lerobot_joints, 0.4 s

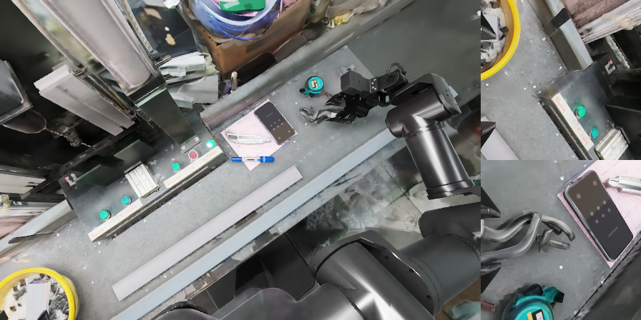R joints 39 -55 -37 -89 -6 10 77, 290 -566 38, 30 40 -86, 79 -61 -1, 48. L joints 73 58 92 -149 85 74 -17, 265 355 212, 45 -29 -84, -55 -83 0, 83. Camera 199 -150 759, 16 -11 -98, -55 -83 0
{"right_j1.pos": 38.5, "right_j2.pos": -54.6, "right_j3.pos": -37.1, "right_j4.pos": -89.0, "right_j5.pos": -5.8, "right_j6.pos": 10.0, "right_j7.pos": 77.0, "right_grip.pos": 45, "left_j1.pos": 73.5, "left_j2.pos": 58.1, "left_j3.pos": 92.2, "left_j4.pos": -149.0, "left_j5.pos": 84.6, "left_j6.pos": 73.7, "left_j7.pos": -16.8, "left_grip.pos": 77}

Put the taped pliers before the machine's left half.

{"right_j1.pos": 40.3, "right_j2.pos": -54.8, "right_j3.pos": -40.7, "right_j4.pos": -91.8, "right_j5.pos": -6.2, "right_j6.pos": 12.2, "right_j7.pos": 78.6, "right_grip.pos": 24, "left_j1.pos": 73.5, "left_j2.pos": 58.1, "left_j3.pos": 92.2, "left_j4.pos": -149.0, "left_j5.pos": 84.6, "left_j6.pos": 73.7, "left_j7.pos": -16.8, "left_grip.pos": 77}
